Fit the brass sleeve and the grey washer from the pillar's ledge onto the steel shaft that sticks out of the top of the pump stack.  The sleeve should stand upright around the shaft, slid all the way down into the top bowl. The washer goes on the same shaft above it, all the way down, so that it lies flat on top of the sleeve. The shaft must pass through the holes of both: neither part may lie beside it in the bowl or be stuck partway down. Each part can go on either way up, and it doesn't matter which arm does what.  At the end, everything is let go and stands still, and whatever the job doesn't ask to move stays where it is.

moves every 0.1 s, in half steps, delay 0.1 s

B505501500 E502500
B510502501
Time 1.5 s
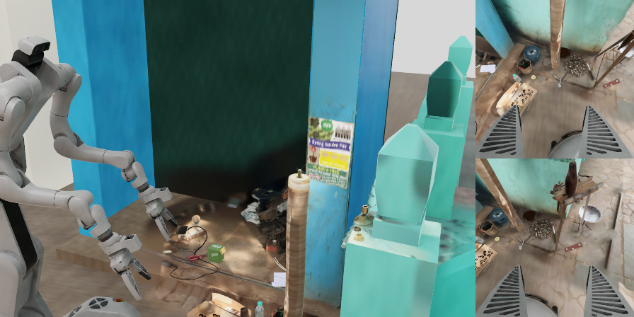C520 R405772652551585488488494401119e291669677 L423776764549587492486499401119e308668792 E500527

B515502501
B519503501
B520503501
B521504501
B521504501
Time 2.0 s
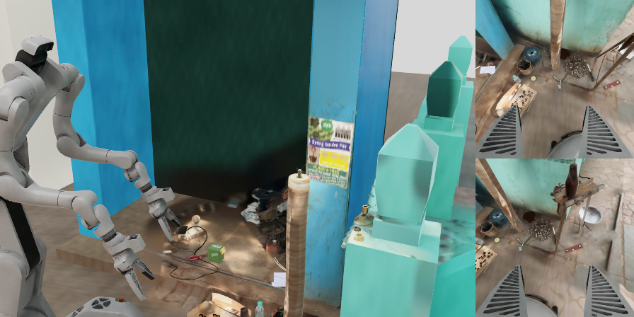C520 R409772651551585488488494401119e295669677 L427776764549587492486499401119e311668791 E500527

B521504501
B521504502
B521504502
B521504502
B522504501
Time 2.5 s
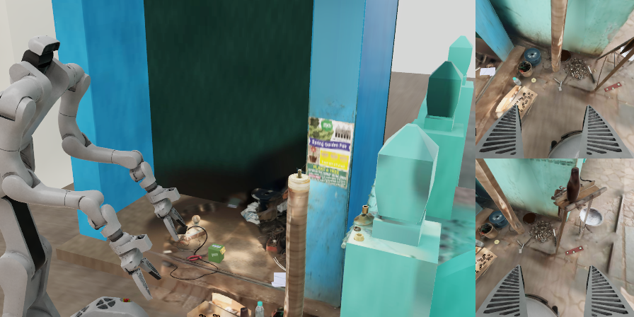C520 R415772652551585488488494401119e301669677 L433776764549587492486499401119e317668791 E500527

B522504501
B522504501
B522504502
B521504502
B521504502
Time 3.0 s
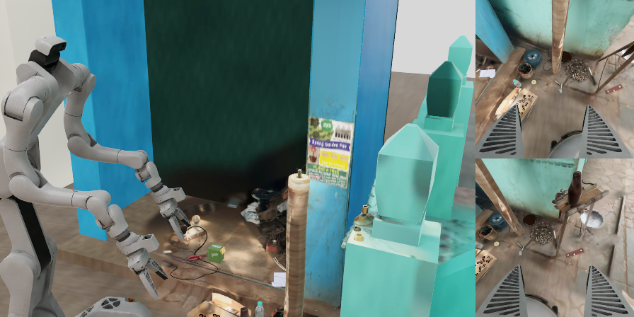C520 R421772652551585489488494401119e308669677 L439776764549587492487499401119e323668791 E500527

B521504501
B521504501
B521504502
B521504502
B521504502
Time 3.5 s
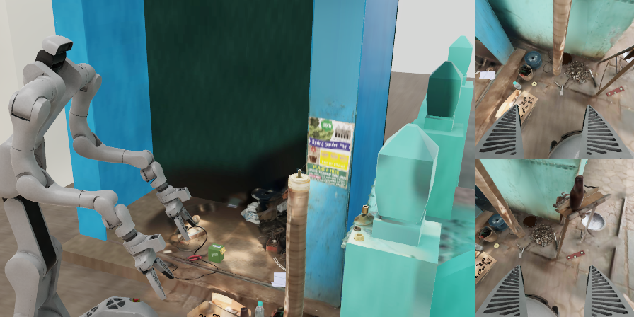C520 R428772652551585489489494401119e314669677 L445776765549587492487499401119e329668791 E500527

B521504501
B522504501
B522504501
B522504502
B522504502
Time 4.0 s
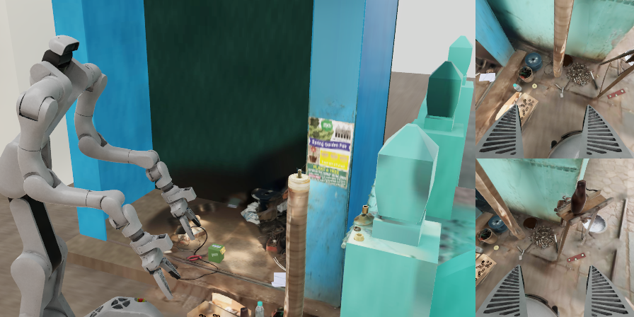C520 R434772652551585489489494401119e320669677 L451776765549587492487499401119e335668791 E500527

B521504502
B521504501
B521504501
B521504501
B521504502
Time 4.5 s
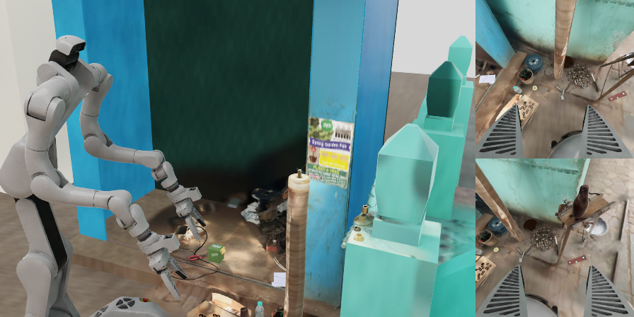C520 R440772653551585489489494401119e326669677 L457776765549587493487499401119e341668791 E500527

B521504502
B521504502
B521504502
B522504501
B522504501
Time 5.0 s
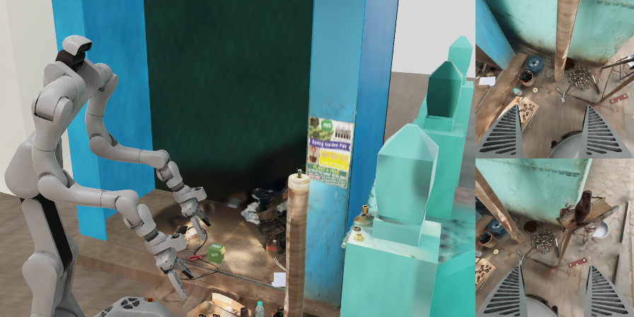C520 R447772653551585489490494401119e333669677 L463776766549587493488499401119e347668791 E500527

B522504501
B522504502
B521504502
B521504502
B521504501
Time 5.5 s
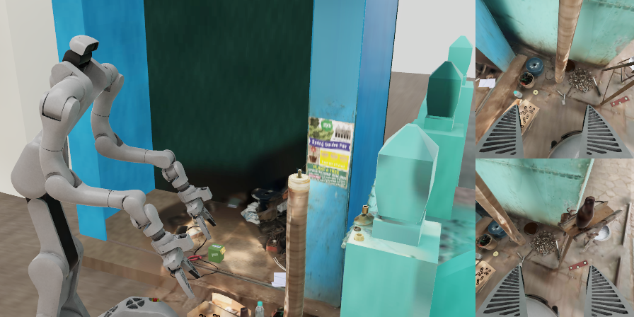C520 R453772653551585489490494401119e339669677 L469776766549587493488499401119e353668791 E500527

B521504501
B521504501
B521504502
B521504502
B522504502
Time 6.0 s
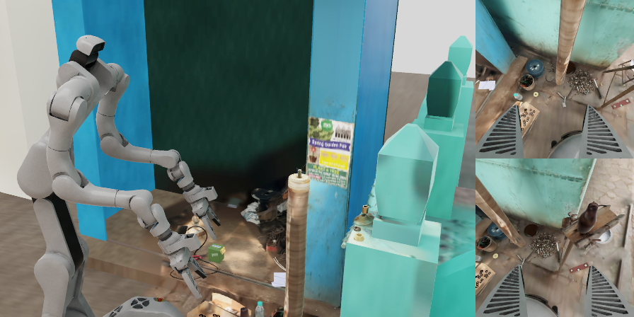C520 R459772654551585489490494401119e345669677 L475776767549587493488499401119e359668791 E500527

B522504501
B522504501
B522504501
B521504502
B521504502
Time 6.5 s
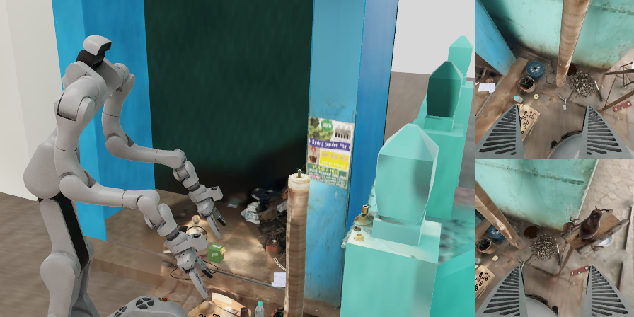C520 R466772654551585490491494401119e352669677 L481776767549587493489499401119e365668791 E500527

B521504502
B521504501
B521504501
B521504501
B521504502
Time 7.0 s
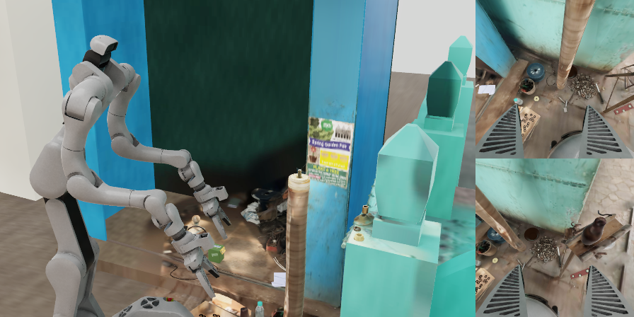C520 R473772654551585490491494401119e359669677 L488776767549587493489499401119e371668791 E500527

B521504502
B522504502
B522504501
B522504501
B522504501
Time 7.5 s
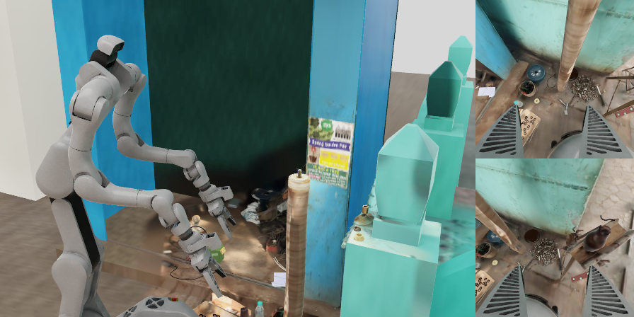C520 R479772655551585490491494401119e364669677 L493776768549587493489499401119e376668792 E500527

B521504502
B521504502
B521504502
B521504501
B521504501
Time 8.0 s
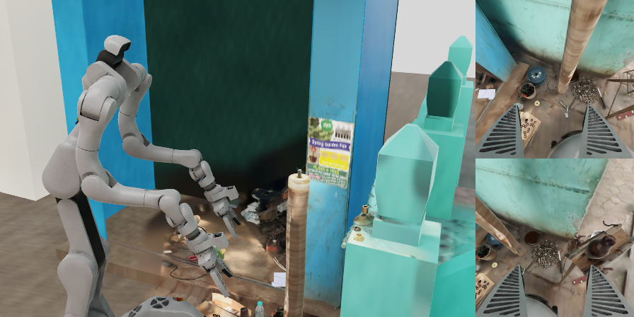C520 R485772655551585490492494401119e371669677 L499776768549587494490499401119e382668792 E500527

B521504501
B521504502
B521504502
B522504502
B522504502
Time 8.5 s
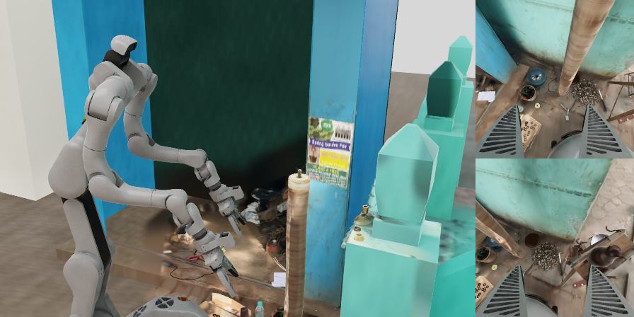C520 R491772656551585490492494401119e377669677 L505776769549587494490499401119e388668792 E500527

B522504501
B522504501
B521504501
B521504501
B521504502
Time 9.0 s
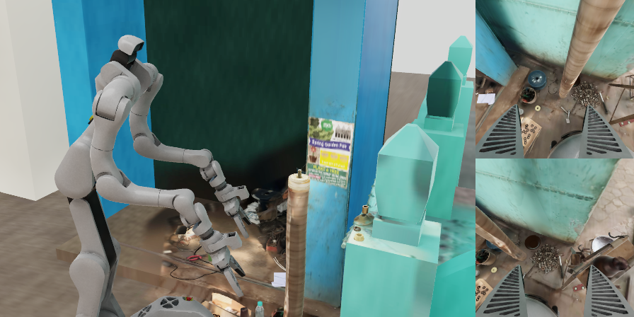C520 R498772656551585490492494401119e383669677 L511776769549587494490499401119e395668792 E500527

B521504502
B521504502
B521504501
B521504501
B522504502
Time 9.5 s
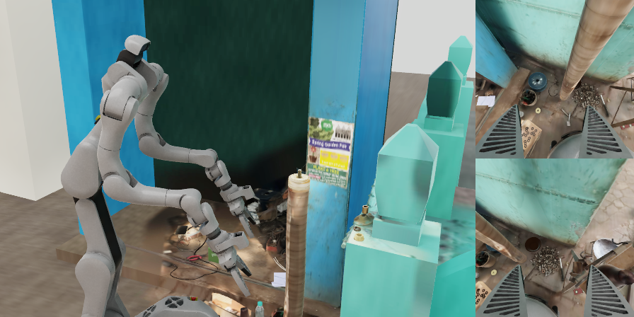C520 R504772657551585491492494401119e389669677 L517776770549587494490499400119e400668792 E500527

B522504502
B522504502
B517504501
B511503501
B507502501
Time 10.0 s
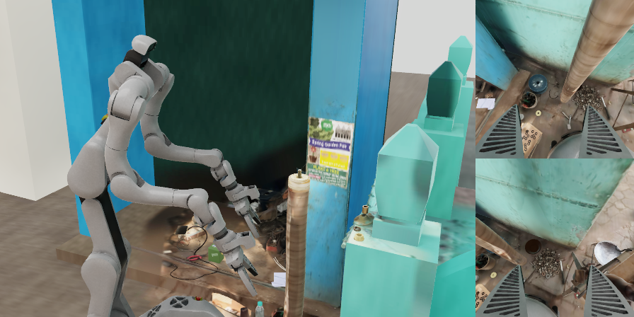C520 R510772657551585491493494400119e395669678 L523776771549587494491499400119e406668792 E500527

hold
hold
hold
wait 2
R504490500
R506480499500500496500
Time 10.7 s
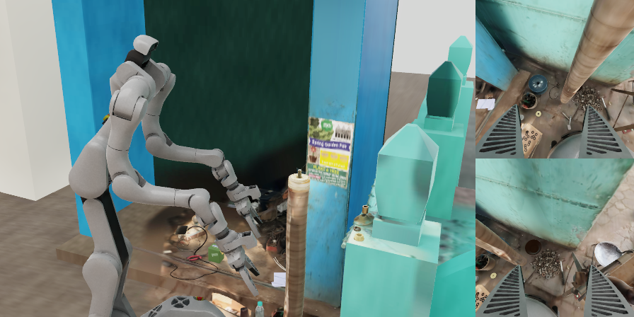C520 R511771657551585491493494400119e396668678 L524776771549587494491499400119e407668793 E500527

R514456499499498492495
R516438498499498490495
R524408496499498486490
R530390497500496482492
R536374494500496480488
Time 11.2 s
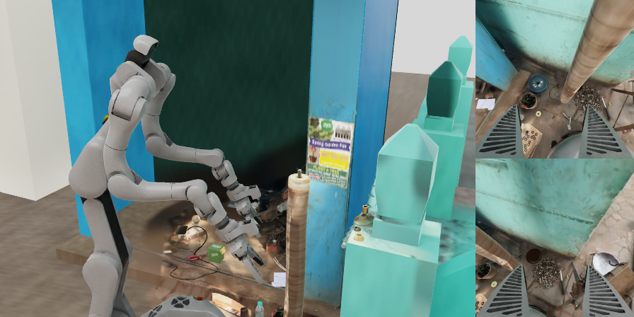C520 R517756657559580491493494400108e393668677 L524776771549587494491499400119e407668793 E500527

R537368492500496480492
R542364496500494480488
R546364493498494480492
R550364493500494480487
R558360492500494480492
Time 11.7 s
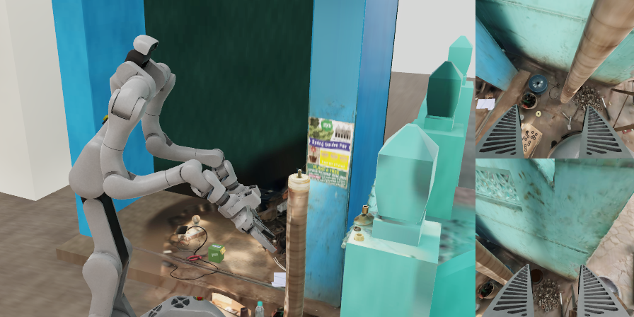C520 R527724655572569493497494400087e391668673 L524776771549587494491499400119e407668793 E500527

R563362492500494482487
R570362493500494482491
R577364490500492484486
R581370490501490488491
R587390487499488490488
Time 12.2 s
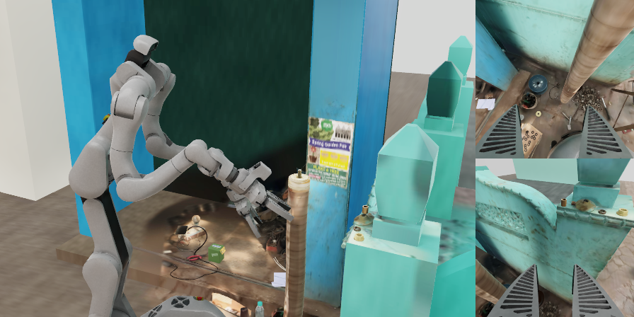C520 R542693653581558499502495400063e406669665 L524776771549587494491499400119e407668793 E500527

R555436490498494498493
R555448483496496504500e584454351
R578452476495494513492e619428344
R613440463493490515492e658400350
R642438454494490517490e676376372
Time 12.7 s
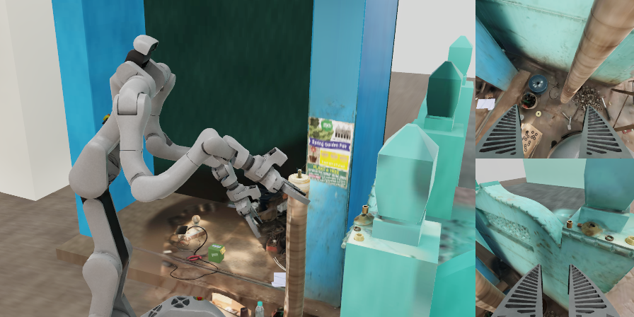C520 R558681656579560508513497401045e429661644 L524776771549587494491499400119e407668793 E500527

R658438434491494515494e670362407
R638450436493498509494
R612468459496500504500
R587484469498500502500
R570490479498500502500e548444493
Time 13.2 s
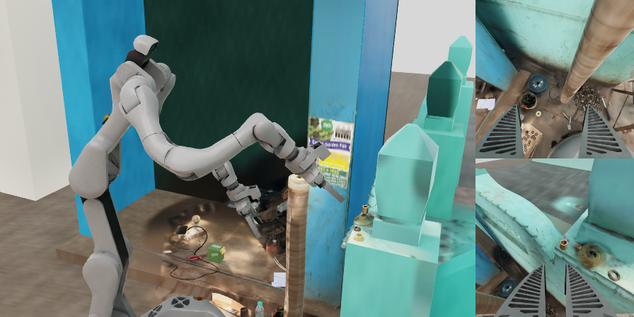C520 R584678648571569510519495402037e456640630 L524776771549587494491499400119e407668793 E500527

R547492483
R533486487
R518492494
R508494495
R506494499
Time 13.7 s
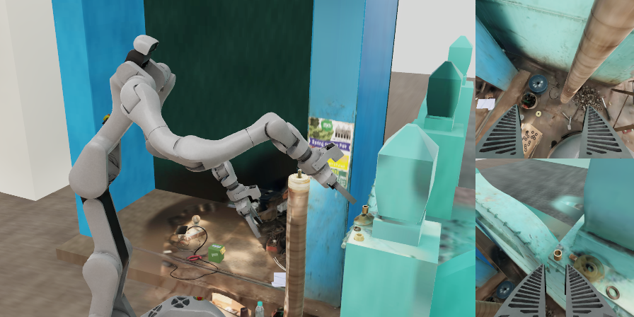C520 R592678646571570509518494402037e462633630 L524776771549587494491499400119e407668793 E500527

R504496500
R504494500
R504494498
R504496498
R504496498
R504494498
R504494498
R504496498
R504496498
R504496498
R504496498
R504496498
R502496498
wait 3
R510500499
R518502500
R539508506
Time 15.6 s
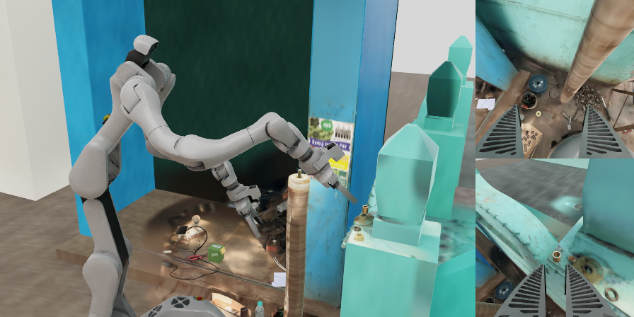C520 R593678646571570509518494402037e463632630 L524776771549587494491499400119e407668793 E500527

R555512509
R555514509
R549514509
R533516507
R521514506
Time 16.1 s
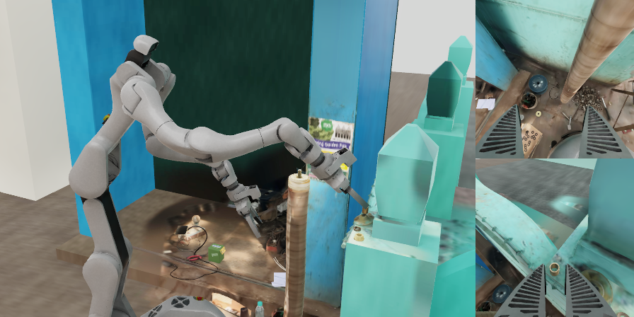C520 R604683646571570509518494402037e469628636 L524776771549587494491499400119e407668793 E500527

R513514505
R507514505
R502508504
R500504502
R500504502500500502495
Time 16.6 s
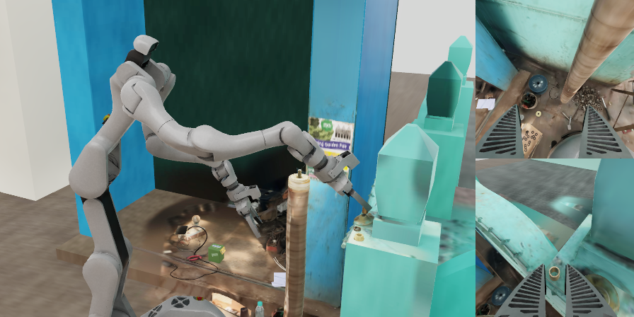C520 R606685647571570509518494402037e470628638 L524776771549587494491499400119e407668793 E500527

R500504502500500502495
R500502504500500500490
R498502502500500500490
R498504502500500500490
R498506500500500502490
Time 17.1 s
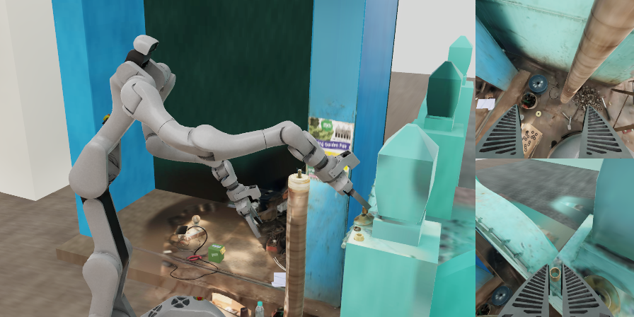C520 R607685647571570509518494402021e471627638 L524776771549587494491499400119e407668793 E500527

R498506500500500502490
R498506500500500500490
R498506500500500500505
R498506498
R498506498
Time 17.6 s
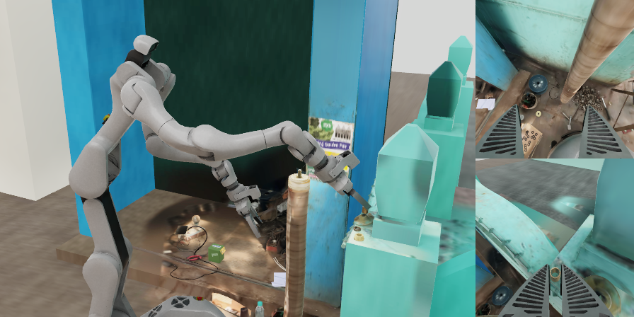C520 R607685648571570509518494402020e471627638 L524776771549587494491499400119e407668793 E500527

R498506498
R498506498
R498506498
R498506498
R498504498
R498504498
R498504498
R498504498
R498504498
R498504500
R498504500
R496494500
R496486500
R496470504
R499456510
R492446517
